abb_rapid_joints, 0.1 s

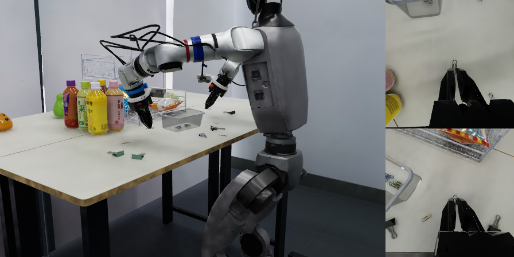R joints -42 -53 26 -2 73 65 -13, 320 -177 47, 48 19 -86, 36 -93 0, 7. L joints -77 59 -83 36 -24 -15 -73, 297 177 48, -12 -32 -94, -95 30 2, 7. Camera -522 1077 351, 57 -78 -25, -81 -59 0
T_ROB_R: MoveAbsJ [-41.9,-53.0,26.2,-1.7,72.6,64.8,-12.6], vmax, fine, tool0;
T_ROB_R: g_MoveTo 6.9;
T_ROB_L: MoveAbsJ [-76.7,59.2,-82.8,36.3,-23.8,-14.6,-73.2], vmax, fine, tool0;
T_ROB_L: g_MoveTo 6.5;

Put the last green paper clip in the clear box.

T_ROB_R: MoveAbsJ [-41.9,-53.1,25.8,-2.2,72.8,64.3,-12.2], vmax, fine, tool0;
T_ROB_R: g_MoveTo 0.0;
T_ROB_L: MoveAbsJ [-77.1,59.4,-82.4,36.5,-24.3,-15.5,-73.4], vmax, fine, tool0;
T_ROB_L: g_MoveTo 0.0;
